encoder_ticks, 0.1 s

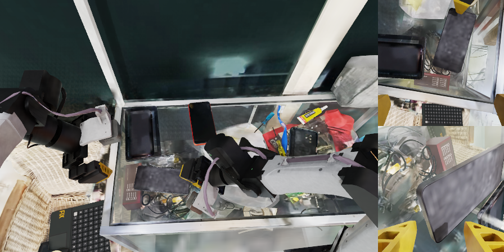R joints 46 101 41 10 -17 -107, 240 10 26, 21 65 -73, 28 68 68, 43. L joints -4 87 73 -71 32 78, 273 205 177, 5 -52 -85, -99 -11 1, 93. Camera 1 39 715, 51 -5 -86, -10 -99 0
2568,3201,2518,2159,1854,835,43,2001,3034,2884,1238,2407,2934,93

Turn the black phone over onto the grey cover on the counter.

2554,3109,2524,2057,1878,824,44,2001,3034,2884,1238,2407,2934,94
